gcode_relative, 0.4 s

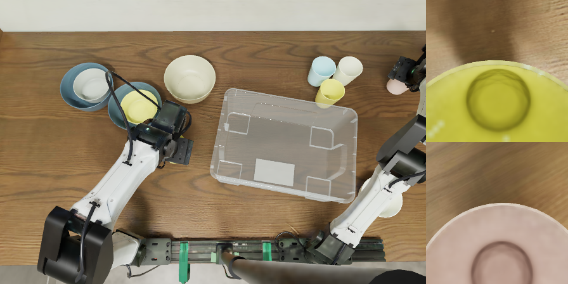R 518 -579 101, 49 -28 -83, -50 -86 0, 77. L 276 149 99, 24 -3 -97, -20 -98 -2, 75. Camera 25 40 904, 32 -1 -95, 0 -100 1

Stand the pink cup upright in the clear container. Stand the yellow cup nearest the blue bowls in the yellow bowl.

T1 G91 G1 X-47.9 Y68.3 Z72.3 A-0.1 B-0.1 C18.6 S57.7
T2 G91 G1 X54.0 Y44.8 Z66.3 A0.1 B-0.3 C4.9 S57.6
